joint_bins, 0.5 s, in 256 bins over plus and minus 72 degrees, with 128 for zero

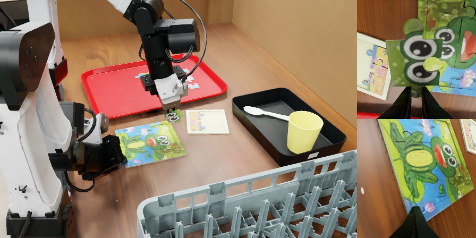R joints 74 88 11 32 31 -21, 154 -2 18, 64 46 -62, 76 -31 57, 0. L joints -26 96 63 -46 -1 61, 292 97 77, 16 -9 -98, -99 -4 -16, 12. Camera 101 -631 570, 23 78 -58, 96 -28 0

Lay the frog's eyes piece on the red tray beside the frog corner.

128 128 128 129 128 128 0 148 122 124 125 129 149 18
